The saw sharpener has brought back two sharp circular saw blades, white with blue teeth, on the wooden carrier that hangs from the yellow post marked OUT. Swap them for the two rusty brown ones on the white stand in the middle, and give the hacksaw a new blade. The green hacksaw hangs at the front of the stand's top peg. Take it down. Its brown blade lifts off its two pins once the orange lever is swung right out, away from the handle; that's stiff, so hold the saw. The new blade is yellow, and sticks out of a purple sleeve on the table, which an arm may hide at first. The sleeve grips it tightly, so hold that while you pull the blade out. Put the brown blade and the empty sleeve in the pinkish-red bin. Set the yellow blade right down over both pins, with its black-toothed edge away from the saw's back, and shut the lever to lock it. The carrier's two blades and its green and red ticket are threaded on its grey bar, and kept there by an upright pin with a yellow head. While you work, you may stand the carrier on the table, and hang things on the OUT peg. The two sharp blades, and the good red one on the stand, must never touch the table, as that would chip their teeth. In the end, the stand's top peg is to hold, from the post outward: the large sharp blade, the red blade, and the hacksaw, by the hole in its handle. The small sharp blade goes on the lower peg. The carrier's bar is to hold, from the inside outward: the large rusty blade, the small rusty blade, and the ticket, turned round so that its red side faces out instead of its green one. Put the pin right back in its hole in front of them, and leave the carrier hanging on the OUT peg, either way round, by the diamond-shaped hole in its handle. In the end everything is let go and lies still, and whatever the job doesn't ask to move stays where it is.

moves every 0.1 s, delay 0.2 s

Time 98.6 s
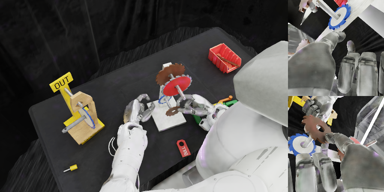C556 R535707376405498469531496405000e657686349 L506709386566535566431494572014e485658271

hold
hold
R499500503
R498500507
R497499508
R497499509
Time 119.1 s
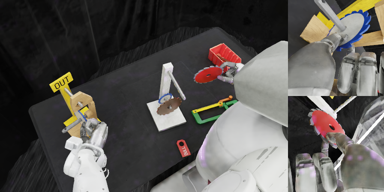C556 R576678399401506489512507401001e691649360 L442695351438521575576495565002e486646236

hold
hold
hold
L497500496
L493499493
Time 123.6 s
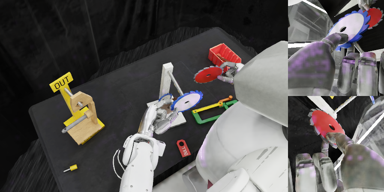C556 R576678399401506489512507401001e691649360 L528669353590500543457511590002e491655235

hold
L498501503501500500500
L497502506
L498500508
L497499509
L497499509
L497500509
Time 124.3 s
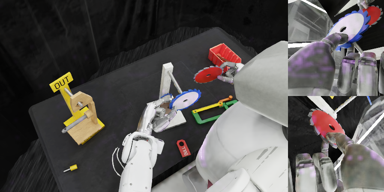C556 R576678399401506489512507401001e691649360 L526669356590500543457511590002e491658237

L496500511
L496499513
L495499518
L493500521
L493499522
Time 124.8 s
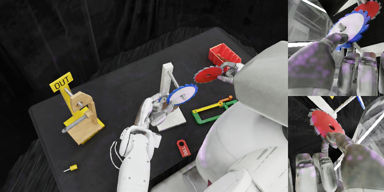C556 R576678399401506489512507401001e691649360 L524669363590500544457511589002e491662243

L493499522
L493499522
L493499522
L493499522
L493499522
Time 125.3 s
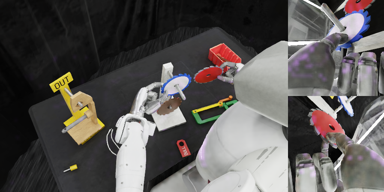C556 R576678399401506489512507401001e691649360 L519670375590500544457511589002e492668254

L494499520
L494499518
L496500512
L498501507
L499501503
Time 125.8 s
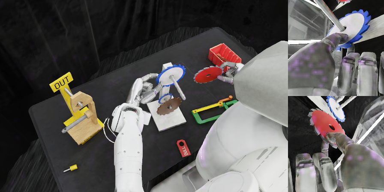C556 R576678399401506489512507401001e691649360 L515670385590500544457511589002e493671263

L501500501
hold
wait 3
R498500496501498500500 L500500500501500501516
R496500491501497501500 L499500500501500501516
R491500480501495502500e498513489 L500499500500500500509
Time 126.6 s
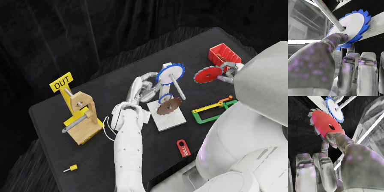C556 R576678398401507488513508401001e691650359 L515670385590500543457510590005e493671265

R487500471501492503500e497517487
R482499462502489504500 L495500498
R478498454503487504500 L490500496
R474497455503487504500 L484500493
R471495457503486505500 L479500490500500499500
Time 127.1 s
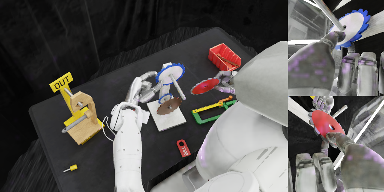C556 R568678380404502471529513405001e688658356 L514670385590500543457510590014e492670264

R467490467501488506500 L482497493501498498500
R464486477500491505500 L487495498502497498500
R468486487498494504500 L486490501504495496500
R473487493497496503500 L483486502505492495500
R482491496498498502500 L488490502503494496500
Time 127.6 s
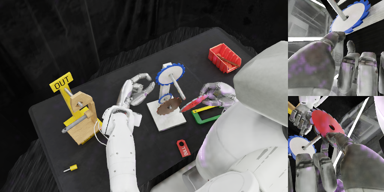C556 R551673364412494453546517413001e678670356 L504667382588495548453509588014e492669262

R490494498498500502500 L493493501502496497500
R495498499 L497497501
hold
hold
hold
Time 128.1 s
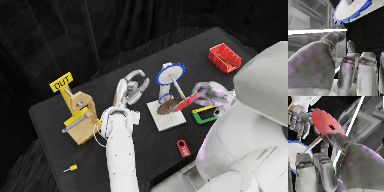C556 R546670363413490452546516413001e672674356 L501664383584489553447508585014e492670261

R499499504500499499500
R498499507501499498500
R498500509
R497500510
R496499510
R496499510
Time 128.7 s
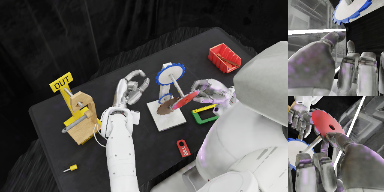C556 R544670367413492451547516413001e671674358 L501664383584489553447508585014e492670261

R495500515
R493501520
R492501521
R492500521
R494501515
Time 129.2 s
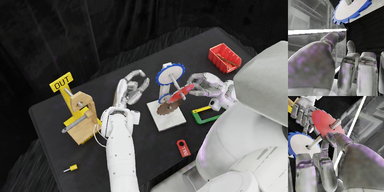C556 R541670376413493451547515413001e668675361 L501664383584489553447508585014e492670261

R497502508
R499501503
hold
hold
hold
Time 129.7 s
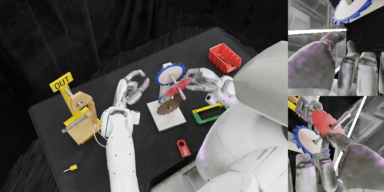C556 R539670380413492451547516413001e665676362 L501664383584489553447508585014e492670261

R500500500500500500516 L501504499499501502500
R500500500500500500516 L503509498498501504500
R500500500500500500509 L506520496496501509500
L509530494494501513500
R505501503 L512541490491502517500
R510501506 L515550488489503521500
R515503508 L514549488490503521500
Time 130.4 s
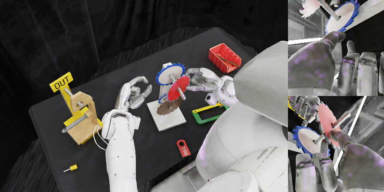C556 R540670381413492451547516413013e666676362 L505678380585511551448506585014e491668259

R518503509 L513546488491503519500
R512508506495501499500 L511537491492503515500
R506512502491501498500 L509528494494502512500
R503519500488501498500 L506517497497501509500
R502524500485502498500e498510483 L504510499498501505500
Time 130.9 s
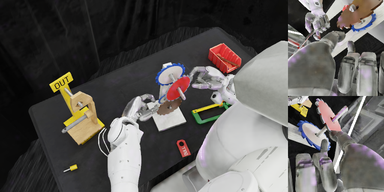C556 R547674384413490452547509412013e670674361 L512700375578546541452503588014e490667256

R501518499488501498500e498509484 L501505500
R501511499493501499500
R500506500497501500500
hold
hold
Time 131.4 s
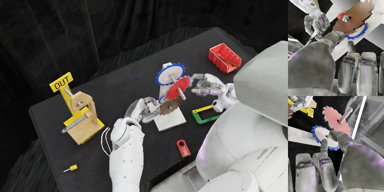C556 R547682384411484457545492411013e670677356 L513703374577550540452503588014e490667256

hold
hold
hold
hold
hold
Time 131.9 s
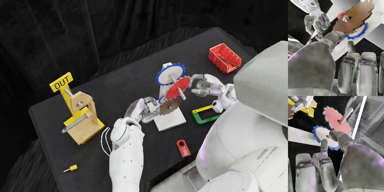C556 R547682384411484457545492411013e669677355 L513703375577550540452503588014e490667256

hold
hold
hold
hold
hold
hold
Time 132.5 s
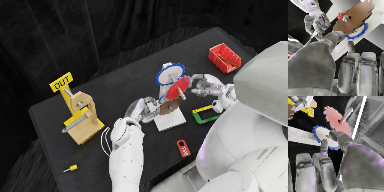C556 R547682384411484457545492411013e669677355 L513703375577550540452503588014e490667256

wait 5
L503501500499497500500
L505502500499494500500
L508505501499496499500
L510508504499498499500
L510507505
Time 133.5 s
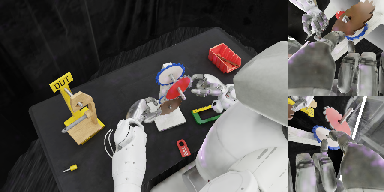C556 R547682384411484457545492411013e669677355 L515704375575551543448504585014e491667255

L508505504
L504502502500500500485
L501500500500500500485
hold
L500501500
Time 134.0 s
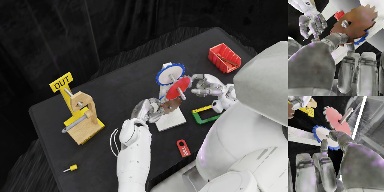C556 R547682384411484457545492411014e669677355 L519706377574551544447505585003e492669256

L501498498
L502495496
L503497489
L505500482
L499502482500497495500
L492502485499495490500
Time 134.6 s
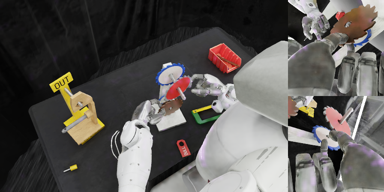C556 R547682384411484457545492411014e669677355 L520705372574551544447505585003e492667252

L484502481498493483500
L477503476497490477500
L469505472495487472500
L463505470494485469500
L458506470494483468500
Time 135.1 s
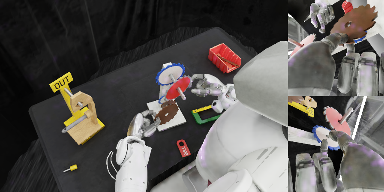C556 R547682384411484457545492411014e669677355 L510706361580524555440530574003e493664242

L456506471493483469500
L453506473493483469500e496481487
L450506474493482469500e495482490
L447504476495481470500
L447507476495481470500
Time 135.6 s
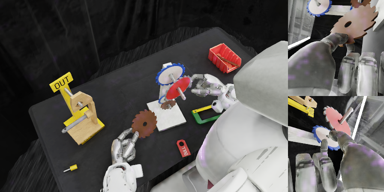C556 R547682384411484457545492411014e669677355 L485708346560487579451572549002e493657233

L446508476496480471500
L445508476497480471500
L446508476497480471500
L445509476498479472500
L449509478499480471500
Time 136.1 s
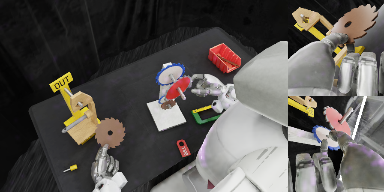C556 R547682384411484457545492411014e669677355 L455712333512470595486594531002e492652230

L454508479500480469500
L460506482501482469500
L464504485503483470500
L470500490504484469500
L475497493505486468500e495492503
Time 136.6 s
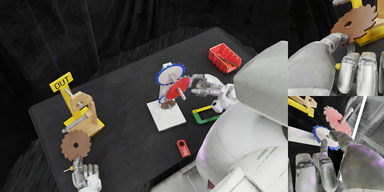C556 R547682384411484457545492411014e669677355 L430716322461478589530589535002e491649229

L481491499507488468500e494491503
L486485504509489467500
L494479510509492467500
L499474514509494468500
L505471516510495469500
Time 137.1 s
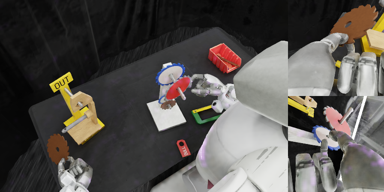C556 R547682384411484457545492411014e669677355 L422711322435501576566550556002e489646230

L509470517510497470500
L508475514508498475500
L508479512506499480500
L506487508504499487500
L503492504502499493500
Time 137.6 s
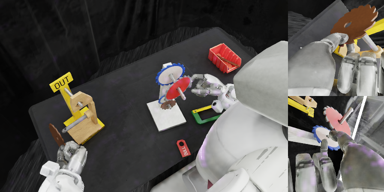C556 R547682384411484457545492411014e669677355 L425697330437523574576501565002e488643231

L502496502501500497500
hold
hold
hold
hold
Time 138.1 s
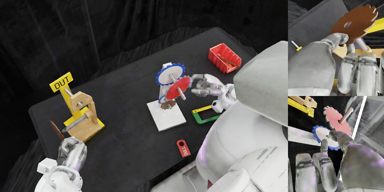C556 R547682384411484457545492411014e669677355 L426695331438525574576495565002e488643231

L503500502
L506500505500498500500
L506501506
L507502506
L508502507
L508502507
L512502511
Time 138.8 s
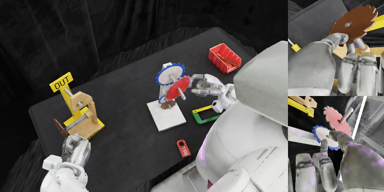C556 R547682384411484457545492411014e669677355 L430695335436525573575495566002e488643231

L516503515
L518503517
L518503518
L518503518
L518502518
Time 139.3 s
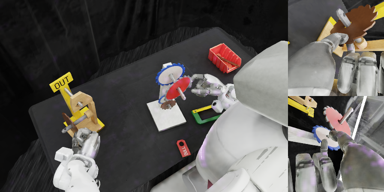C556 R547682384411484457545492411014e669677355 L438697343436525573575496566002e488646232

L517502517
L516502516
L512502511
L507501506e505512501
L503501503e505510500
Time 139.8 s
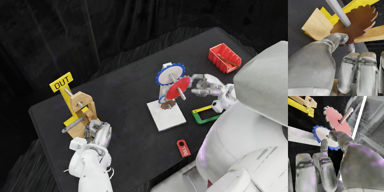C556 R547682384411484457545492411014e669677355 L447698351437525573575495566002e489651234

L502503500
hold
hold
L500500500500500500516
L501500500500500500516
L500500500500500500509
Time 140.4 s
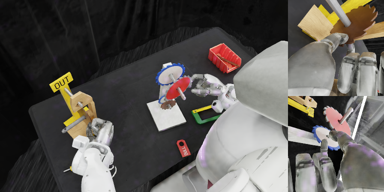C556 R547682384411484457545492411014e669677355 L447698352436525573575495566005e490653234

hold
L504499496
L508497491e504495490
L511497490499501504500e504493488
L515498490499502507500
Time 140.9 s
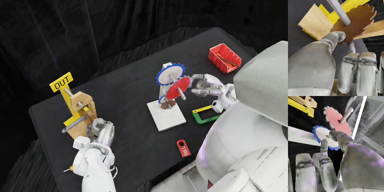C556 R547682384411484457545492411014e669677355 L449696350436524573575495566014e490652233

L518498497499505517500
L520501504498507525500
L524501509498509530500
L526502512498510535500
L526502513498510536500
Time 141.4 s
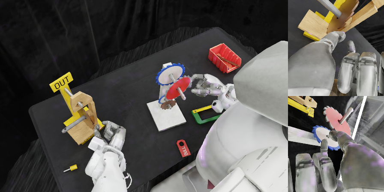C556 R547682384411484457545492411014e669677355 L459696350440503580577527557014e491650230

L526502514498510535500
L526502515498511535500
L525502516498511536500
L524502515499510536500
L524501514500511535500
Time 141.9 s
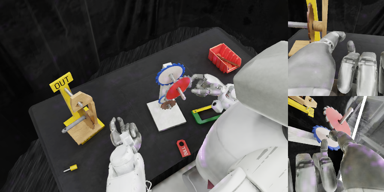C556 R547682384411484457545492411014e669677355 L474698358467474591550577541014e493657233

L524501513499511535500
L523502511500510536500
L523502510500511536500
L523502510500511535500
L522503510501511535500
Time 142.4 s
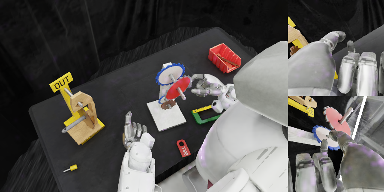C556 R547682384411484457545492411014e669677355 L487699365509467594496594534014e493662239

L522503509501511536500
L522503509501511536500
L523503509501511536500
L523503509501511536500
L522503509502511535500
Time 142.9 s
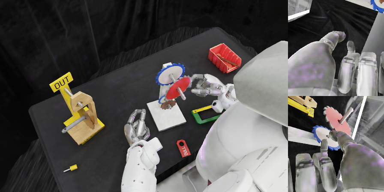C556 R547682384411484457545492411014e669677355 L500702369547487587443572541014e491664245

L522504509502512535500
L522504509502512535500
L521504510503511535500
L521505510504512535500
L517505509503510530500
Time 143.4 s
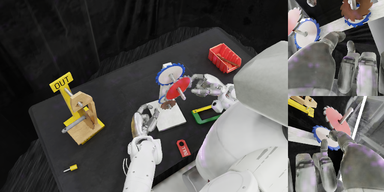C556 R547682384411484457545492411014e669677355 L512705374562524575421521558014e489663252

L513504508503508525500e494493516
L509502505502506516500e495494512
L505500504501503509500
L503501502501501504500
hold
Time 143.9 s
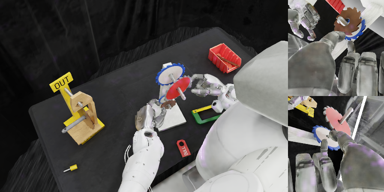C556 R547682384411484457545492411014e669677355 L518707377557546568428487569014e486661258

hold
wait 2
L504502504500503500500
L507505508500505500500
L507505510500505500500
L507505509500505500500
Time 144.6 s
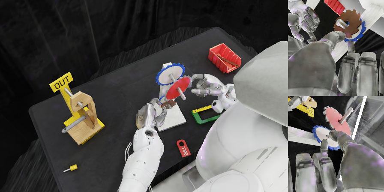C556 R547682384411484457545492411014e669677355 L520708379559546566431487571014e487662260

L504502505500503500485
L501500501500501500485
R499502497503498498500e499503496
R498505494506496497500e498502498 L500500500
R496511489512492494506 L502498498
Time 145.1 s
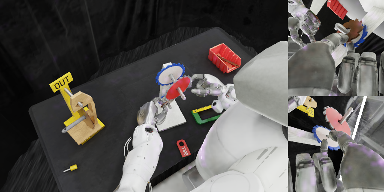C556 R547682384412486455546494411014e669677357 L522709381562546563434487574002e487663263

R494515484518488491506 L503496496
R492520479524484489509 L504497489
R491524475528482488507 L506499481
R493525475529481487509 L506501478
R494525475528481487507 L506502478500499499500
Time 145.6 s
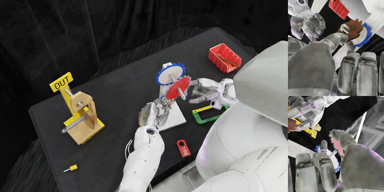C556 R543691373426521436567516427024e666674364 L524708377563546563435486574002e487662260

R495525476528481487510 L498502480500496494500
R496525476529480488508e483487527 L491502482499493489500
R497525476529480488510e480487527 L484503476499488483500
R497526477529480488507 L479503470499485478500
R498526478528480489506 L471505470497482475500
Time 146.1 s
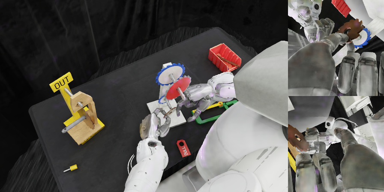C556 R541706359462572442592526471039e657669377 L522708365562535570425499566002e487659250

R500525478529480489500 L465505473495480473500
R501526479528481490500e467486522 L461505475494479472500
R501527481527481491500e463483522 L459505477494478472500
R503525487523485492500 L457505479494478472500
R502520489517489494500 L455505480494479471500
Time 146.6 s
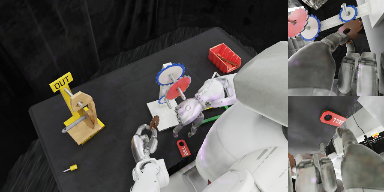C556 R542722348495598482598509519045e642664387 L503710351542513590417546532002e489655238

R501514493511492496500e478488509 L454504481496479471500
R500508496507495498500e482485510 L454504482497479471500
R500503499503498500500 L454503483498479471500
L454502483499480470500
Re494489506 L454501483500480470500
